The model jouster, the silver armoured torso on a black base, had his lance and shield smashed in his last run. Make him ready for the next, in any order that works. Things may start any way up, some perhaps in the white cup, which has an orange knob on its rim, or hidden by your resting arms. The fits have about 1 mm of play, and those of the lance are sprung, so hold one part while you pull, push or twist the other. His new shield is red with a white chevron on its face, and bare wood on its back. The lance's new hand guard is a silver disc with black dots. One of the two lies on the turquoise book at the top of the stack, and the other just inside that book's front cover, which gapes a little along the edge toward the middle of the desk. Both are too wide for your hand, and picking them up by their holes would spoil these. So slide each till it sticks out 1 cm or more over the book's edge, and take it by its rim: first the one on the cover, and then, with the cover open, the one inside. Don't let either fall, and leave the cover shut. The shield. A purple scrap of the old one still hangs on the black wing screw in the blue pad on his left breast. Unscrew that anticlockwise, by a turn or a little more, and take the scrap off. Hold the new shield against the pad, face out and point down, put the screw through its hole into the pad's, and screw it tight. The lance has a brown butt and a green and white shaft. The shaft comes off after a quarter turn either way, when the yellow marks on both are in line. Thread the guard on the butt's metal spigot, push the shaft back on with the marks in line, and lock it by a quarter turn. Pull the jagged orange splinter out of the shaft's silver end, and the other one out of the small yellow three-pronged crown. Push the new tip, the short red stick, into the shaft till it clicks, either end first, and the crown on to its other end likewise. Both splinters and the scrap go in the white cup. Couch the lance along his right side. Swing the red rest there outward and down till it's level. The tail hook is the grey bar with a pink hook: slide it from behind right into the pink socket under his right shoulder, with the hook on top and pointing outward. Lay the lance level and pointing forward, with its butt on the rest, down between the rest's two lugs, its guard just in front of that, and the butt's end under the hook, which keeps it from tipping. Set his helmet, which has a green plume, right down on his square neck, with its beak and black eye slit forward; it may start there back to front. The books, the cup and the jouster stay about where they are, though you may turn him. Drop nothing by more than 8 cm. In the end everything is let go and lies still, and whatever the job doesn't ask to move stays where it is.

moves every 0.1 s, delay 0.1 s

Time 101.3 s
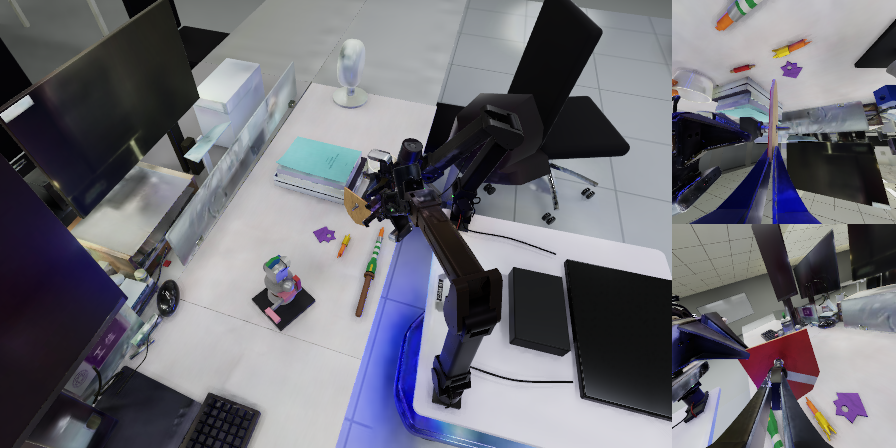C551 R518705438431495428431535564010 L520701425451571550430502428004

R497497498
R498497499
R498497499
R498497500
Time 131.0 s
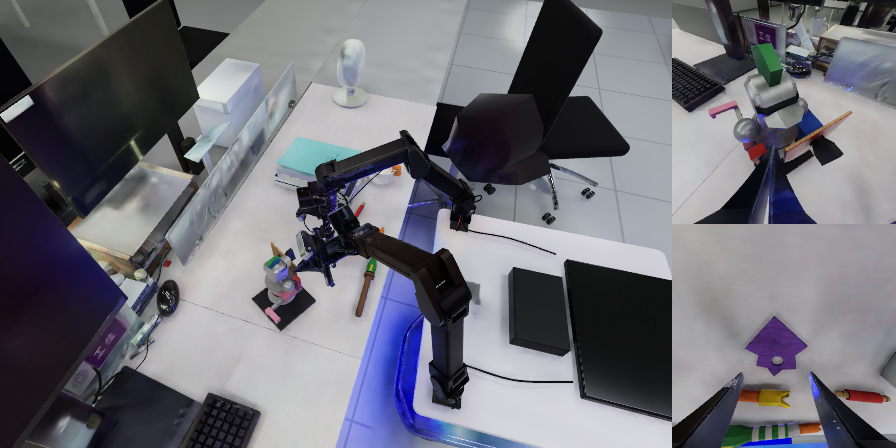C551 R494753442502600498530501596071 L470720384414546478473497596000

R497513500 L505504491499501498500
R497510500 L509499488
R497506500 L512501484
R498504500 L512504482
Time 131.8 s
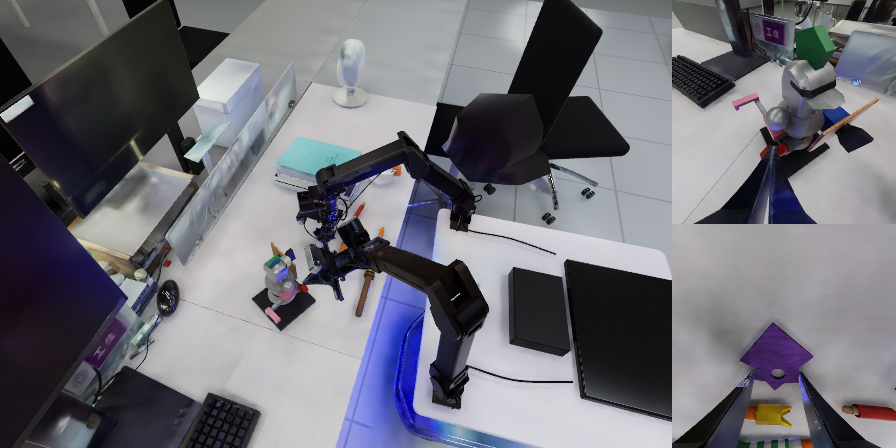C551 R493757442501600498530502596049 L477722375414547478474498597000

R500503500500500500460 L506517494
R500503501500500500460 L504517495
R500503501 L502515497
R500503500 L502513498
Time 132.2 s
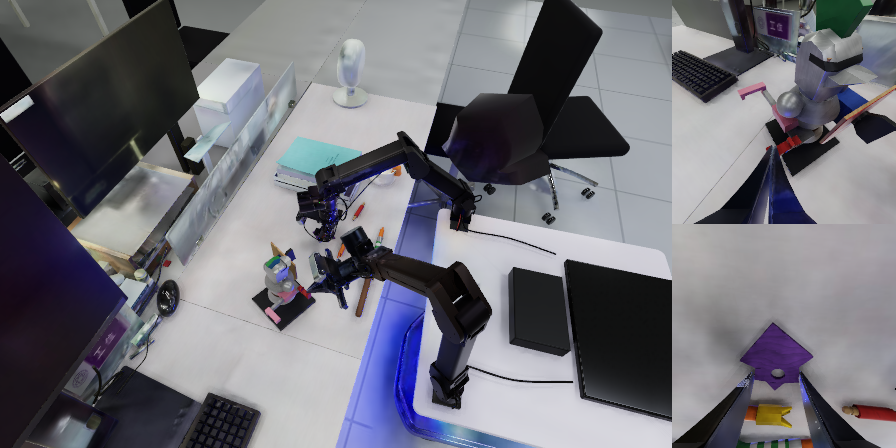C551 R493757442501600498529502596049 L479727372414547478474498597000

R500502500 L501509500
R500500500 L501508500
L501501500
L501494500
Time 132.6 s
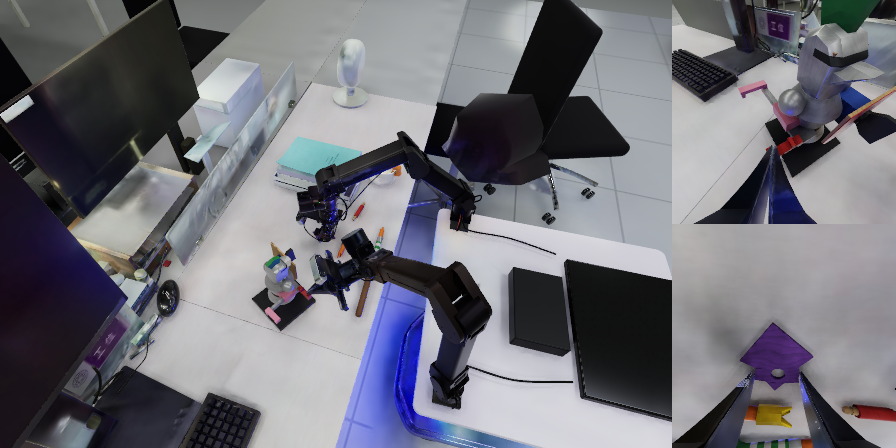C551 R493757442501600498529502596049 L479728372414546478474497596000

L505489501
L507488503
L509492503
L507495501
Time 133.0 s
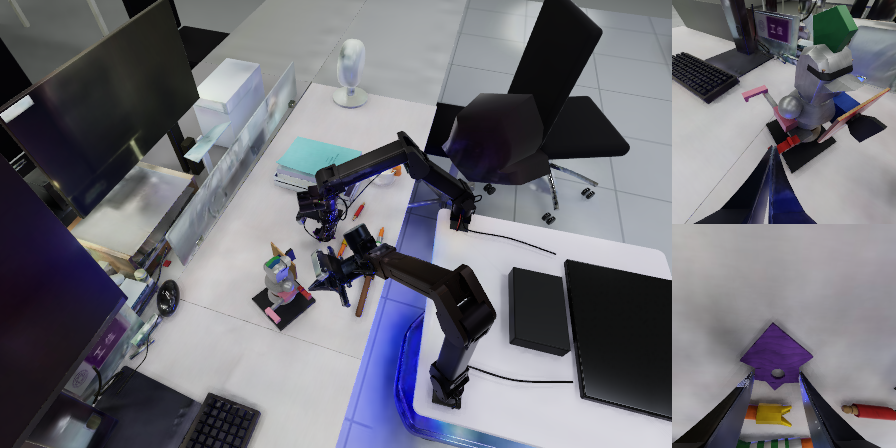C551 R493757442501600498529502596049 L480724372414546478474498597000

L506496500
L506496500
L506495501
L503497500
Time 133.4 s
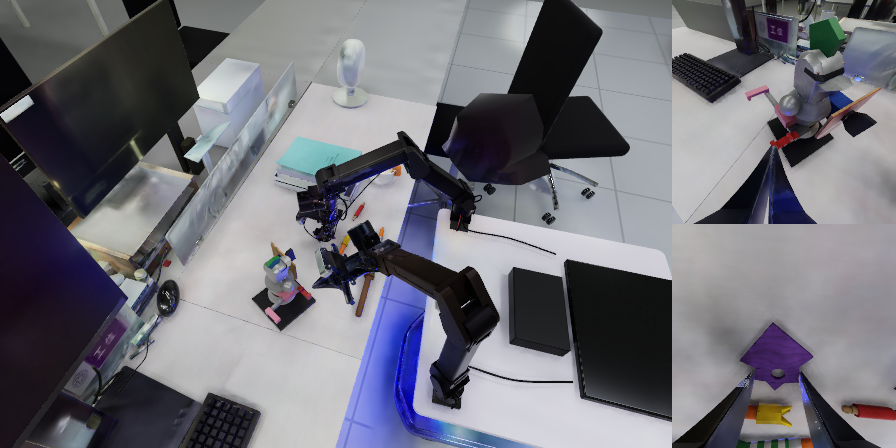C551 R493757442501600498529502596049 L483721373414547478475498597000

L503498500
L504498500
L503498501
hold
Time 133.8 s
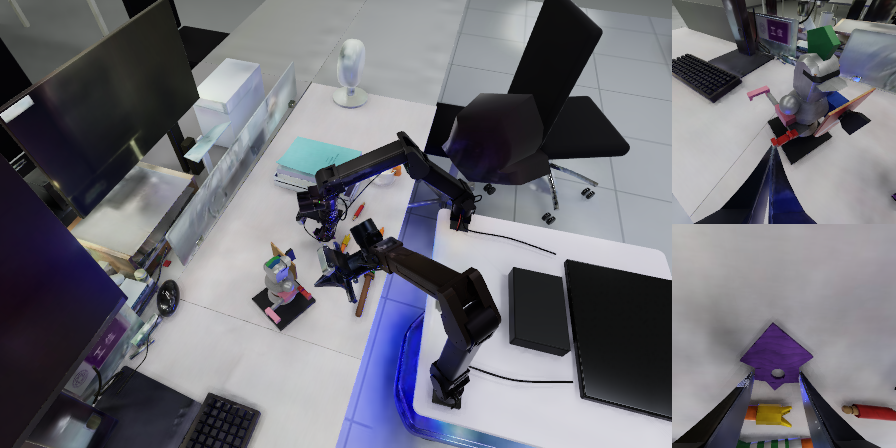C551 R493757442501600498529502596049 L484720373414547478475498597000

hold
hold
hold
R500500500500500500514
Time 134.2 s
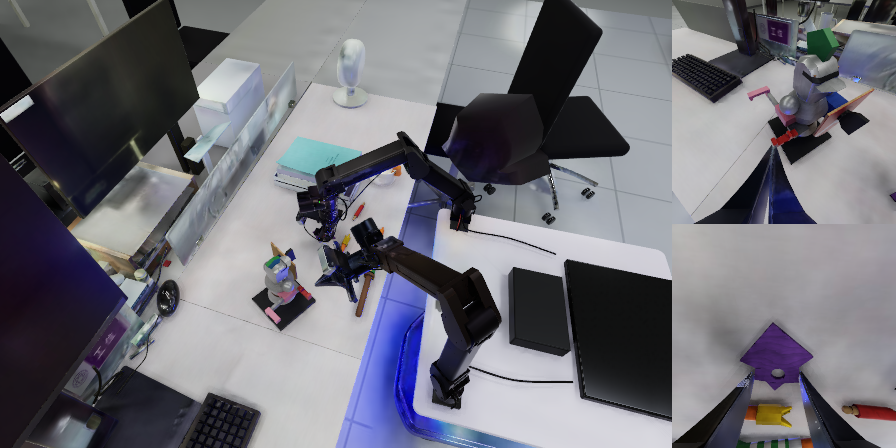C551 R493757442501600498529502596049 L485719373414547478475498597000

R500500500500500500507
R500500500500500500506
hold
hold
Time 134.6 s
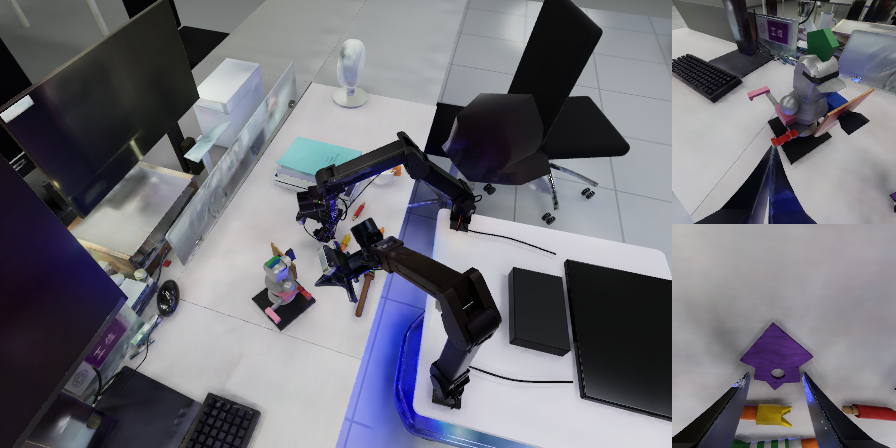C551 R493757442501600498529502596057 L485719373414547478475498597000

hold
R499502501
R499504501
R498505502
R497505502
R498504501
R498504501
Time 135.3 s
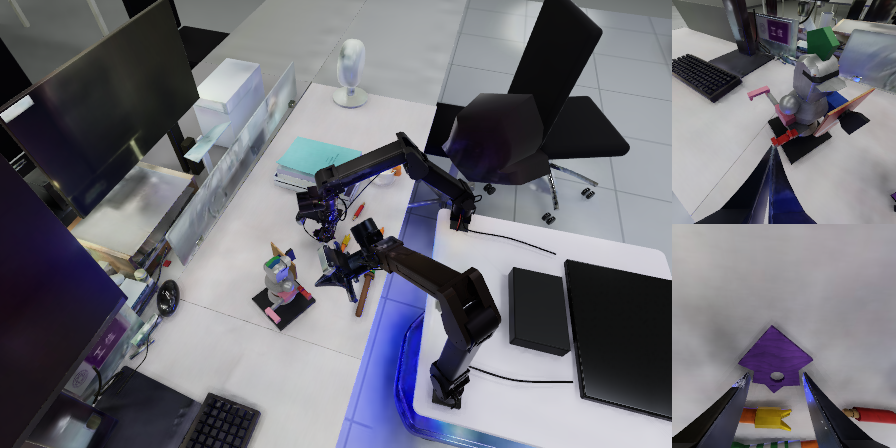C551 R493758442501600498529502596057 L485719373414547478475498597000

R498504501
R498504501
R499504501500500500460
R499504501500500500460
R500504501500500500460
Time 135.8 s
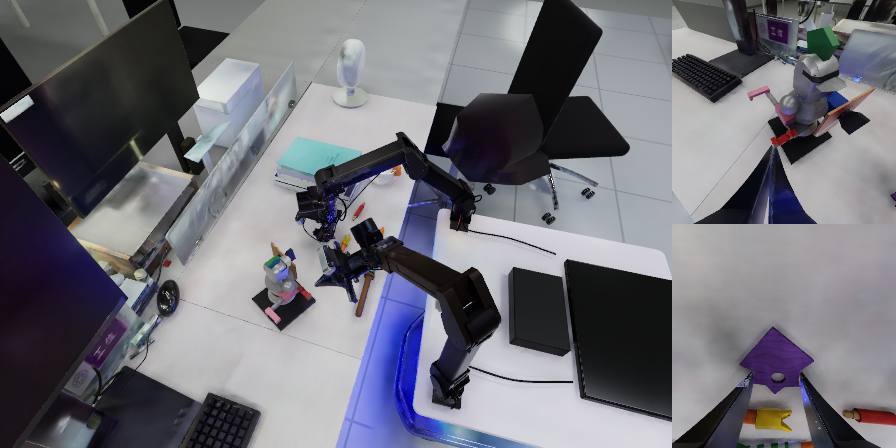C551 R492758442501600498529502596049 L485719373414547478475498597000

R500504501500500500460
R499504501500500500460
R500499501
R500495501
R500496501
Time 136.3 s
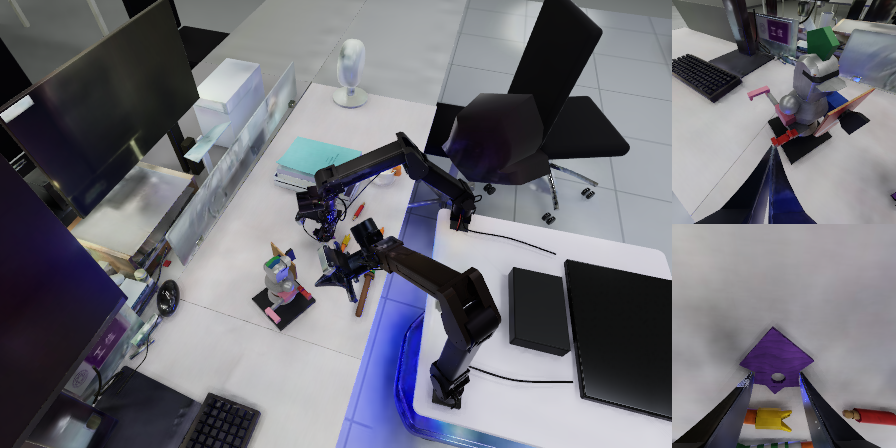C551 R492758442501600498529502596049 L485719373414547478475498597000

R500497501
hold
hold
hold
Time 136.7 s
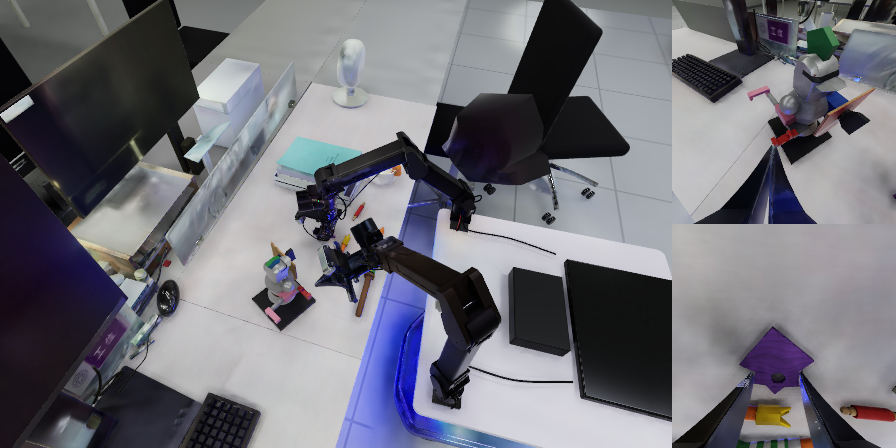C551 R492757442501600498529502596049 L485719373414547478475498597000

R501488501
R502477502
R516469509499503498490
R529465517498507498490
R540464523497510497490
